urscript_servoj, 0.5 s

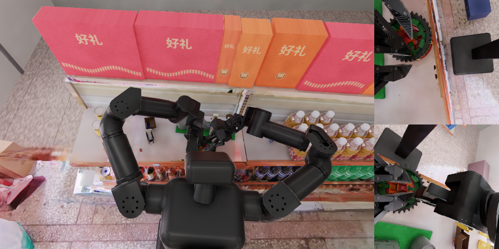R joints -96 -53 100 -117 -50 21 54, 338 -16 57, -26 62 -74, 92 38 0, 22. L joints -126 26 -125 -113 10 -19 -62, 343 40 52, 1 1 -100, 11 99 1, 20. Camera -167 46 1088, 53 3 -85, 8 -100 1
servoj([-1.6814, -0.9335, 1.7524, -2.0488, -0.8659, 0.3716, 0.9341]) # right
rq_move(201) # right
servoj([-2.2075, 0.4451, -2.1753, -1.9808, 0.1685, -0.3402, -1.0752]) # left
rq_move(205) # left

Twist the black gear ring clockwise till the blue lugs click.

rq_move(228) # right
servoj([-2.3292, 0.5576, -2.1478, -1.9804, 0.2693, -0.4746, -1.1792]) # left
rq_move(203) # left
